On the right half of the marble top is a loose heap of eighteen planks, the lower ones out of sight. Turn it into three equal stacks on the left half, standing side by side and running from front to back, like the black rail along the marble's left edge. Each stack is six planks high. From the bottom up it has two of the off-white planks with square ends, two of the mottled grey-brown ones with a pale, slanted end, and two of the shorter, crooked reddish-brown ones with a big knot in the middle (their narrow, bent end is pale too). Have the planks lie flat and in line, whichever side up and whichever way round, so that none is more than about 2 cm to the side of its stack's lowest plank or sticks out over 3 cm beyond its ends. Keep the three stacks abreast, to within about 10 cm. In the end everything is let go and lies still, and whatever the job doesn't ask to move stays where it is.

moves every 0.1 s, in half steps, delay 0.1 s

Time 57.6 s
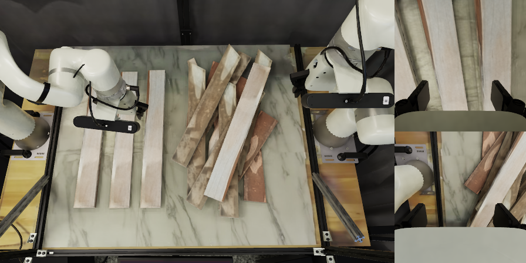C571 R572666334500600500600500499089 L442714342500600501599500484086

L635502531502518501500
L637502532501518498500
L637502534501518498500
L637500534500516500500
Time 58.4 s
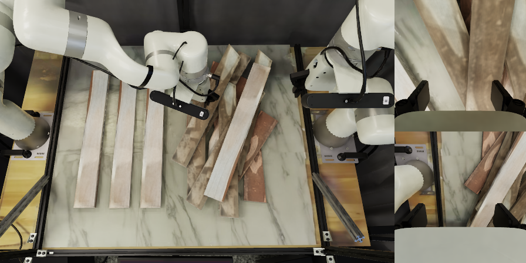C571 R572666334500600500600500499089 L494715354500600501592501460086

L557528514
L523520508
L505506504
hold
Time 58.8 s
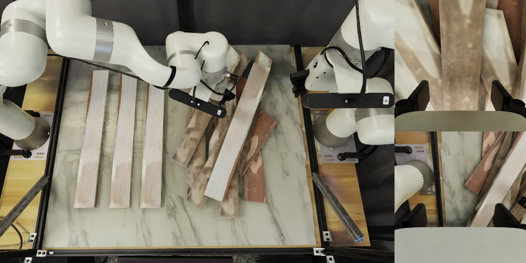C571 R572666334500600500600500499089 L507719358500600502591500458086

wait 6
L500518500
L501534498
L496540499
L496534499
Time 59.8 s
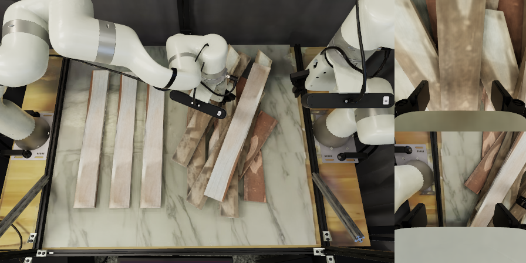C571 R572666334500600500600500499089 L508722358501600502591500458086

L498520499
L498514499
L498508499500502500465
L498504499500502500465
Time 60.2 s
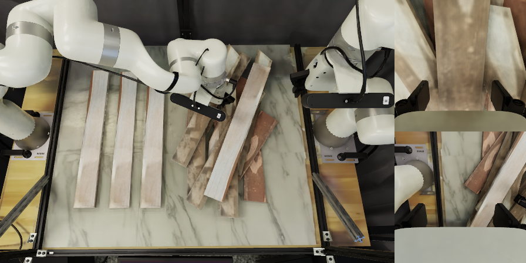C571 R572666334500600500600500499089 L508726358501600502591500458081

L498502499500500500474
L501500498500500500491
L501500498500500500491
L500500500500500500491
L498480499
L498460499
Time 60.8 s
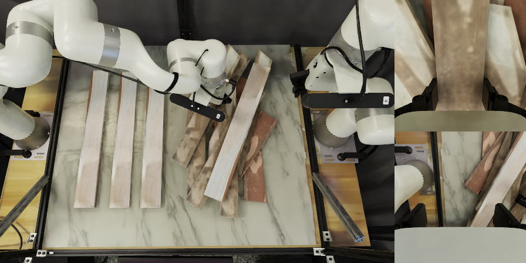C571 R572666334500600500600500499089 L507727358501600502590500457061

L479432494500498500490
L453416488
L413446477501492498490
L378484467501486498490
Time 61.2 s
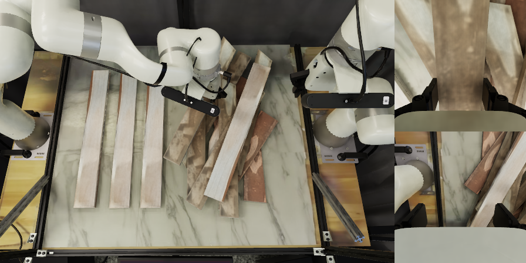C571 R572666334500600500600500499089 L500713356501600502591500460061

L353508465499484504490
L355506465499482504490
L359506467499482502490
L362506465499480502490
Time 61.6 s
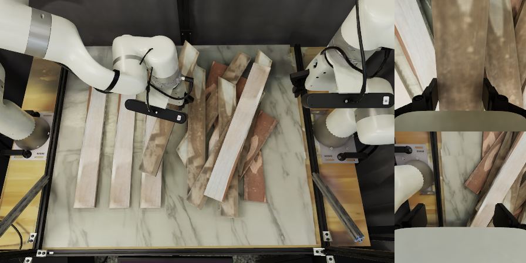C571 R572666334500600500600500499089 L472713349501600501596500473061

L360506465499480502490
L362506465500482500490
L361506467498482499490
L361506467498482499490
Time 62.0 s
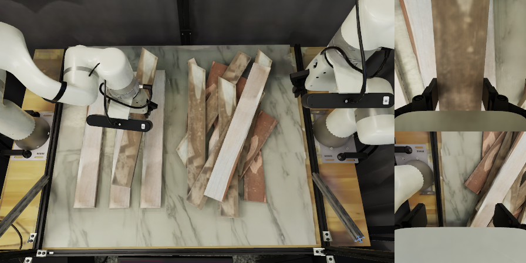C571 R572666334500600500600500499089 L444715342500600501599500488061

L363504468500484500490
L365504467500488500490
L379522471
L390540474
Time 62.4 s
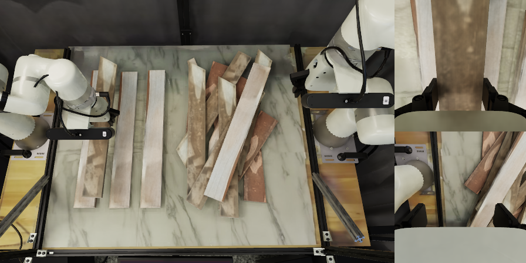C571 R572666334500600500600500499089 L415716335500600500600500500061

L435550485
L482552496
L494532500
L492512499
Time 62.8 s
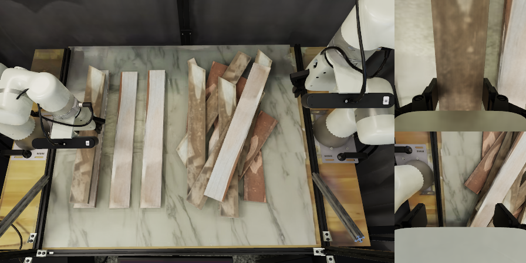C571 R572666334500600500600500499089 L405725333501600500600499500061

hold
hold
R485514499500508500500 L500512500
R473530499500512500500 L500524500
R451562500501514498500 L494526500
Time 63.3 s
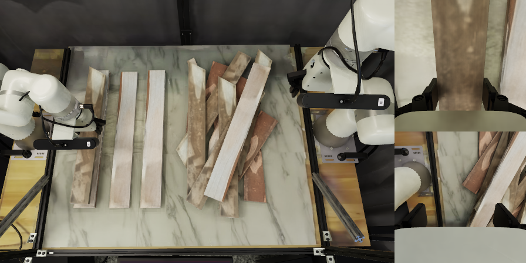C571 R570668334499600500600501495089 L405727333501600500600499500061

R432584499501520498500 L496522501
R429600498498520495500 L498514499499498502514
R424602498498520495500 L496506499499498502512
R425604501500522494500 L498502499500500500509
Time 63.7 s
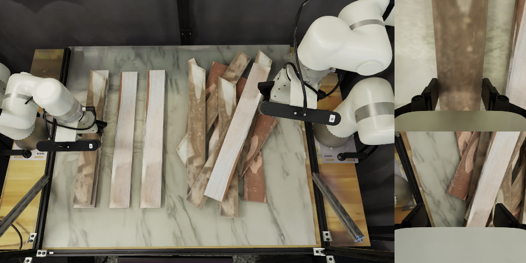C571 R554685334498600499598502480089 L404731332500600500600500500066

R425604501500522494500
R430602498499518496500 L497480501
R435600498499514496500 L500458500
R460576499499508496500 L504414501501500496517
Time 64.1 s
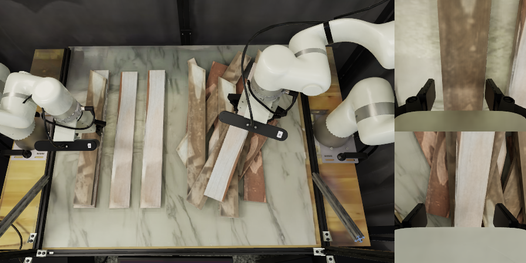C571 R538703334499600499594501466089 L403730332498600500600502500071

R481554500499504496500 L497384503501500498517
R490526499 L501364503498502493512
R498508499 L495360502498502493500
L492358504501500492500
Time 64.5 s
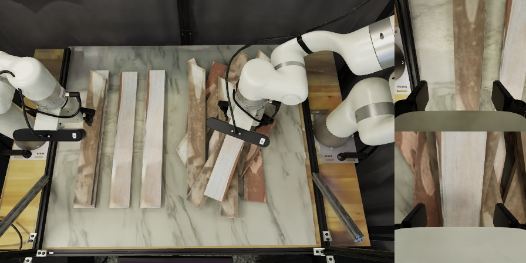C571 R533715334501600499593499462089 L400706333497600500600503499088

L490360503500500494500
L490366503
L490370505
L492404504
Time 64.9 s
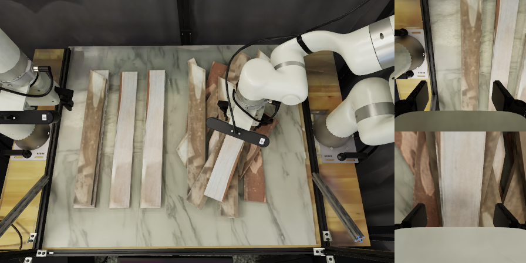C571 R532715334501600499593499462089 L396681334498600500600502499088

L497436501
L498470499
L502490501
hold
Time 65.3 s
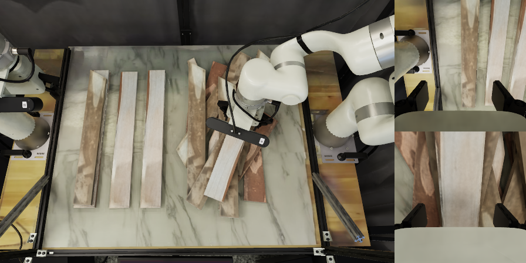C571 R532715334501600499593499462089 L395666334500600500600500499088

hold
R500516500
R500534500
R506538500
R506532500
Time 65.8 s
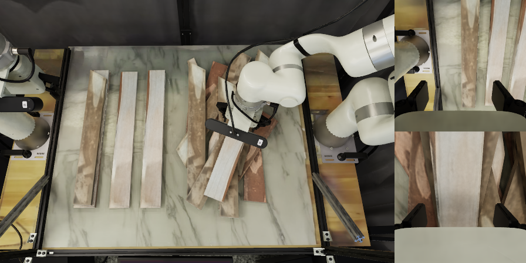C571 R531718334500600499592500462089 L395666334500600500600500499088

R504522499
R504514499
R503506499500500500467
R503502499499500502467
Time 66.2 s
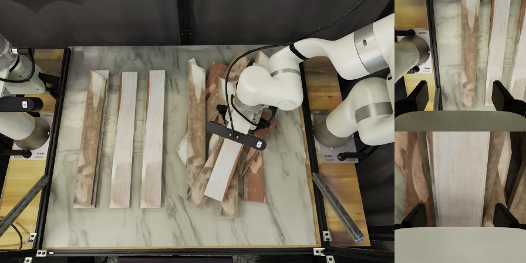C571 R532723334501600499592499462084 L395666334500600500600500499088

R503502499500500500476
R502502501500500500492
R502500501500500500492
R502500501500500500492
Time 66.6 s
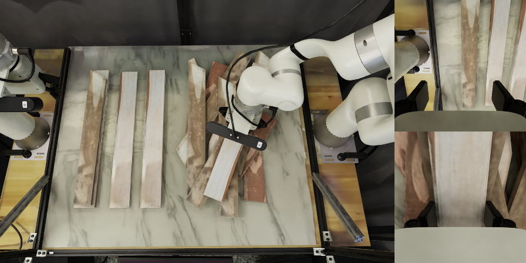C571 R532723334500600499593500462065 L395666334500600500600500499088

R500482500
R500466500
R461446501499498502490
R430436500499496504490
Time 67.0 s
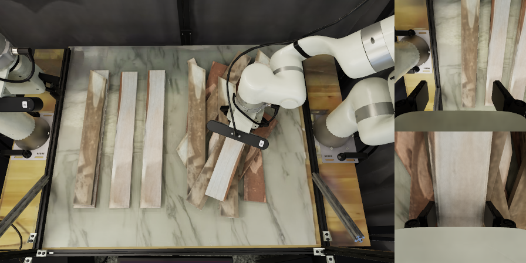C571 R532719334502600499593498463065 L395666334500600500600500499088

R392458500500492506490
R370488500502488507490
R366504501502484505490
R367502499502482507490
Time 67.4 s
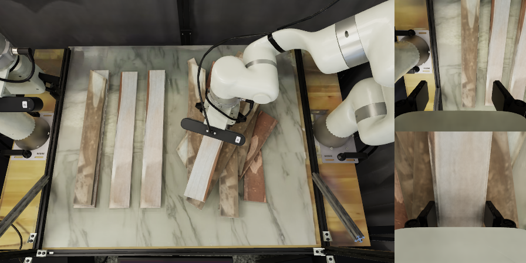C571 R510713334499600499595501470065 L395666334500600500600500499088

R365500498502482507490
R364500500502482507490
R362502500501482509490
R362504500501482509490
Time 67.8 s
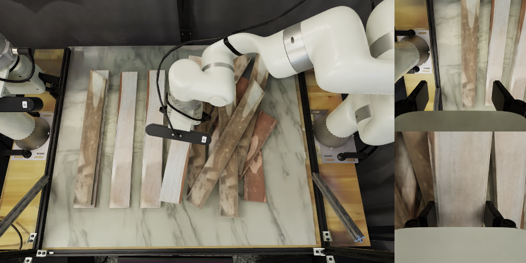C571 R483714334495600500599505484065 L395666334500600500600500499088

R365506498502484507490
R363504498502486507490
R360504499502488507490
R360506501502490507490
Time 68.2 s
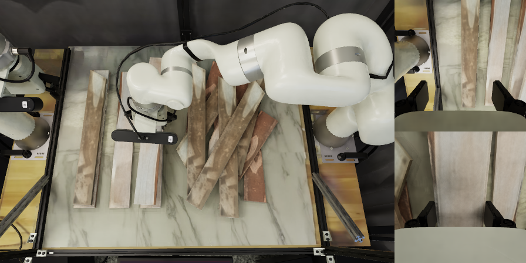C571 R456717334492600500600508496065 L395666334500600500600500499088

R375522500500494506490
R388538498500498506490
R432542499
R468538499500498506490
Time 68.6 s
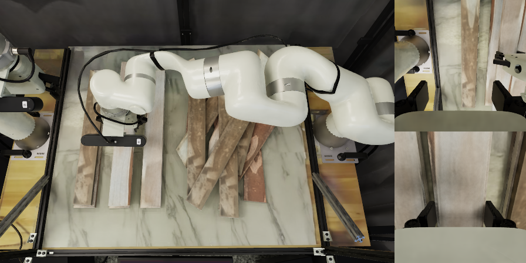C571 R434725334491600500600509499065 L395666334500600500600500499088

R490516499
hold
R498496499
R498494499
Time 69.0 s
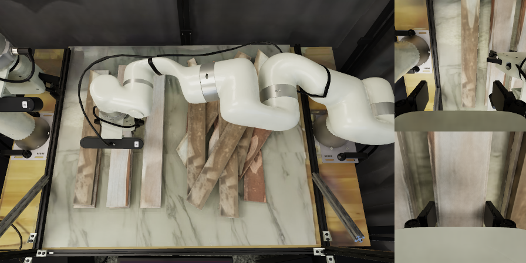C571 R432729334489599500599511500065 L395666334500600500600500499088

R498494499
hold
hold
hold
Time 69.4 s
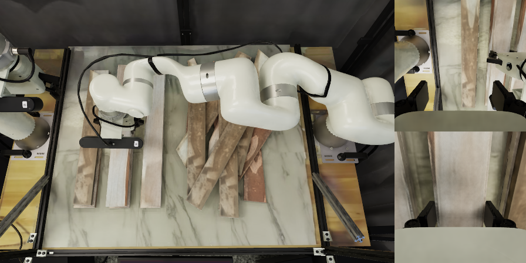C571 R432728334489599500599511500065 L395666334500600500600500499088

hold
R500514500
R500528500
R504532499
R504528499
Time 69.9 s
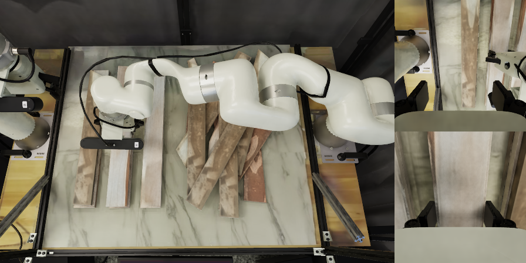C571 R431731334488599500599512500065 L395666334500600500600500499088

R500514500500500500514
R500506500500500500513
R500500500500500500510
hold
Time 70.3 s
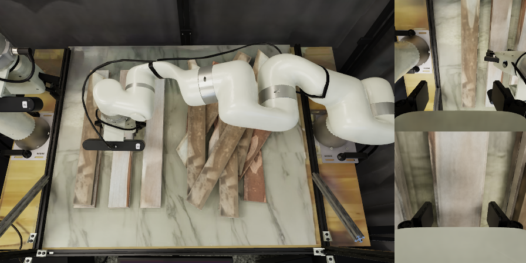C571 R432734334488599500599512500075 L395666334500600500600500499088

R502480501
R502458501
R524428498500502500510
R547410498500504500510
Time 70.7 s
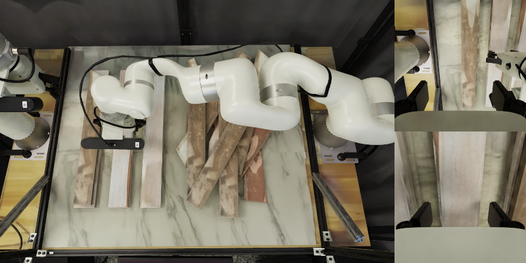C571 R433728334489599500599511500078 L395666334500600500600500499088

R595438496499510497507
R629482495499516496500
R655510494500518489500
R653510493500520489500
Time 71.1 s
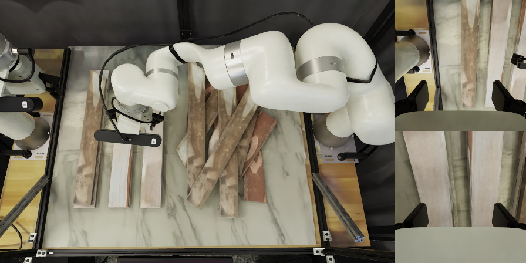C571 R451716333488599501599512490086 L395666334500600500600500499088

R649506494500522489500
R646504495499524491500
R644502494499524491500
R644502494499524491500
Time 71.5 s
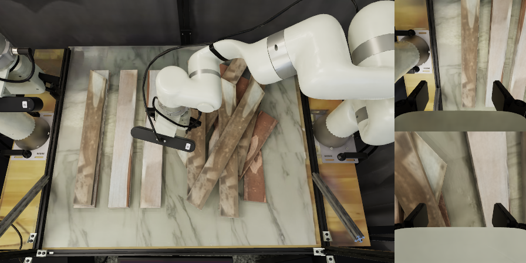C571 R481716331494600501596507472086 L395666334500600500600500499088

R642500494498522493500
R642500494498520493500
R637504496500518494500
R631508496499514496500
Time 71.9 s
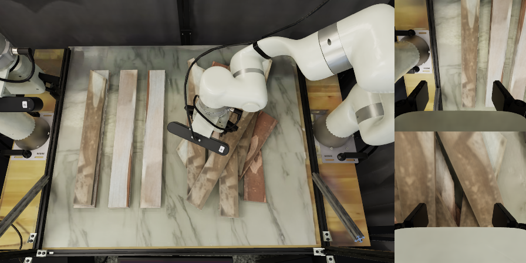C571 R510715330498600501590502456086 L395666334500600500600500499088

R593518495499508497500
R558528497501504498500
R530518500
R510506501
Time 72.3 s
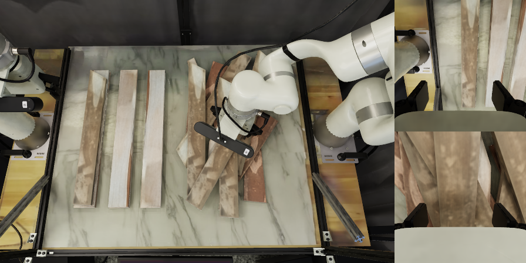C571 R526718329499600501587501451086 L395666334500600500600500499088

hold
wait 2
R502518501
R502534501
R506538500
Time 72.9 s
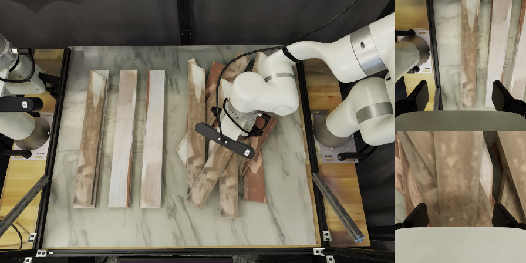C571 R526720329499600501587502451086 L395666334500600500600500499088

R504532501
R504520501
R504514499
R502506501499500497466
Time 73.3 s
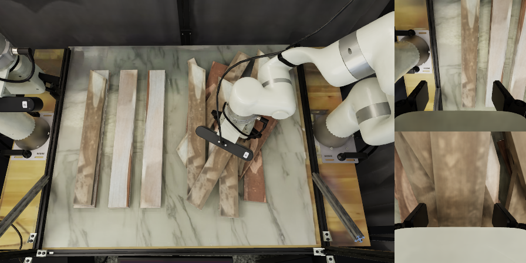C571 R527726329500600501587501451086 L395666334500600500600500499088

R502504501499500497466
R498500499500502500475
R500500500500500500492
R500500500500500500492
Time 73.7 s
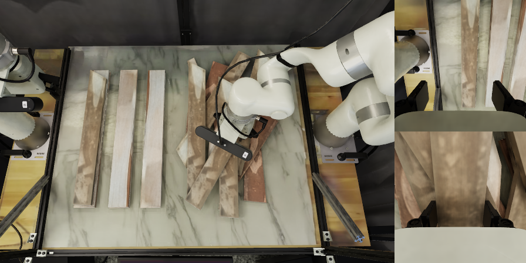C571 R527726329501600501587500450061 L395666334500600500600500499088

R500500500500500500492
R500484500500500500460
R500466500
R467446503499494502490
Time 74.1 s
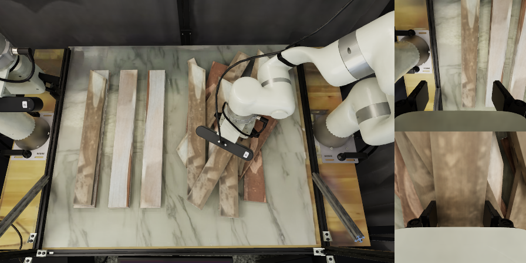C571 R528725329502600501587499450061 L395666334500600500600500499088

R438436508499490502490
R399458515501482504490
R377484518501474504490
R374500519500470500490
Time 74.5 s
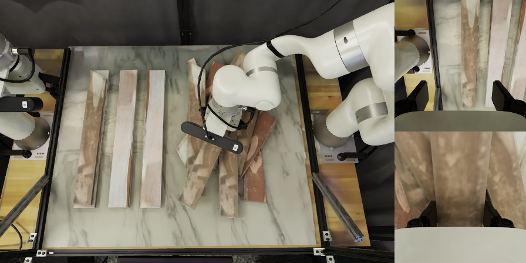C571 R513716331501600501592500461061 L395666334500600500600500499088

R370498519499466502490
R368498519499468502490
R368498519499468502490
R368498519499472504490
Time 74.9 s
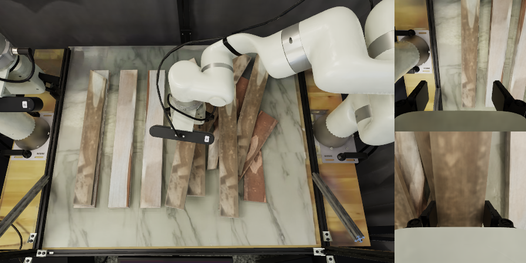C571 R487716335501600501599499487061 L395666334500600500600500499088

R368498519499480504490
R381518517499490502490
R395538515
R442546509
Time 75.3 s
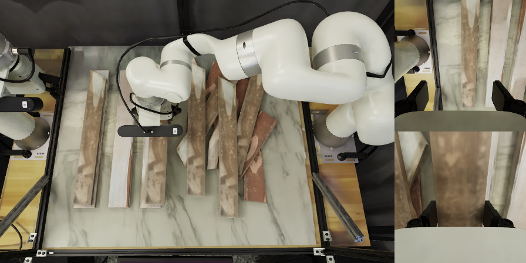C571 R463720339501600500600499500061 L395666334500600500600500499088

R480542503
R498520499
R503506499
hold
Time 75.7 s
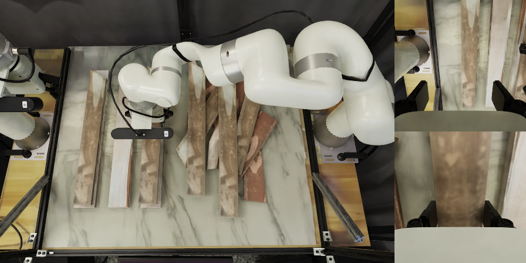C571 R458727340500600500600500499061 L395666334500600500600500499088

hold
R500510500
R500522500
R502526501
R503524499
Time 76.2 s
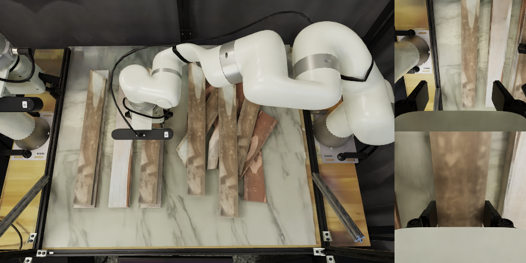C571 R458728340500600500600500499061 L395666334500600500600500499088

R500514500500498500514
R502506501500498500513
R500502500500500500510
hold
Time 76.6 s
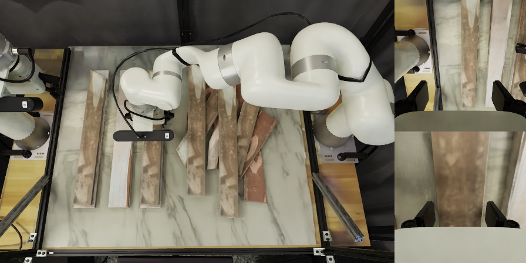C571 R458731340500600500600500500071 L395666334500600500600500499088

R503482499
R503462499
R536444489501500503514
R571440481501500503514
